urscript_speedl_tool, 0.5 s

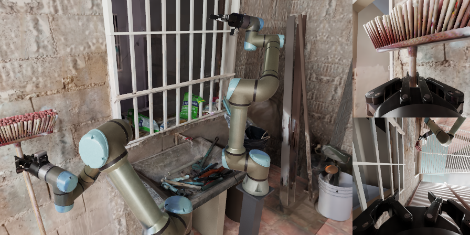R 210 -50 1433, -93 -14 -34, 35 0 -94, 87. L -707 558 932, -88 -12 45, 45 2 89, 21. Camera 909, 0 36 93, 100 0 0

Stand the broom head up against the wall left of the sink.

speedl(in_tool([0.000, 0.000, 0.000, 0.00, 0.00, 0.00]), a=5) # right
rq_move(0) # right
speedl(in_tool([-0.097, 0.054, 0.094, -0.02, -0.19, 0.09]), a=5) # left
rq_move(255) # left
